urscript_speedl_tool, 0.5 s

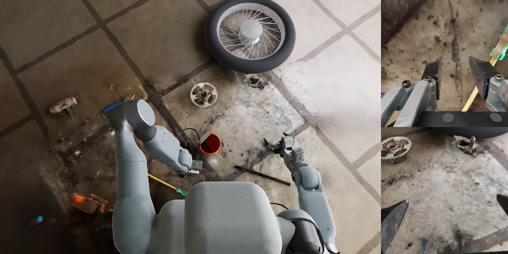R 393 1261 361, -21 59 78, 96 -1 27, 101. L -51 1393 205, 1 100 0, -10 0 -99, 33. Camera 1498, -1 95 31, 100 1 0

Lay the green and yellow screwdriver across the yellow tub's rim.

speedl(in_tool([0.000, 0.000, 0.000, 0.00, 0.00, 0.00]), a=5) # right
rq_move(0) # right
speedl(in_tool([-0.041, 0.094, 0.049, 0.01, 0.00, 0.42]), a=5) # left
rq_move(170) # left
